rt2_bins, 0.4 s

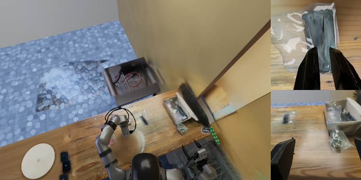R 169 -282 128, 89 38 -25, 38 -92 -5, 80. L 303 131 25, -1 1 -100, -27 96 1, 16. Camera 56 47 1041, 48 0 -88, -1 -100 0

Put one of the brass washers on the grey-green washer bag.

0 153 157 126 94 142 165 173 122 139 157 128 127 128 127
